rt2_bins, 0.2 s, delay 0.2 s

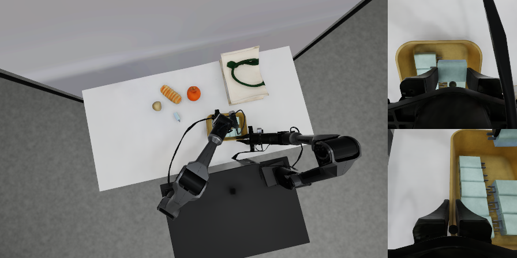R 231 -128 63, 12 78 -61, 99 -11 5, 8. L 343 -9 103, 8 -2 -100, 99 -12 8, 47. Camera 291 124 895, 6 -1 -100, -20 -98 -1

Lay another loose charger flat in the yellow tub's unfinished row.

0 128 128 128 128 128 128 250 130 123 119 128 128 128 149
